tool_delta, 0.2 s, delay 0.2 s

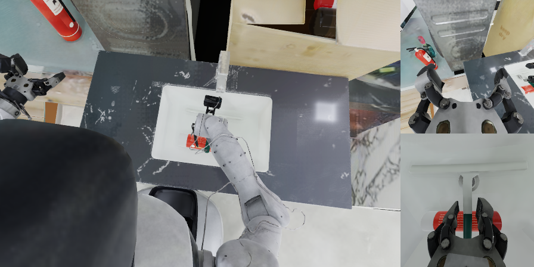R 49 1002 277, 6 96 26, 98 0 -19, 41. L -455 641 367, 35 24 90, 93 -1 -36, 120. Camera 1051, 0 97 24, 100 0 0

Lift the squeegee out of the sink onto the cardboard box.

R502500499500500500459
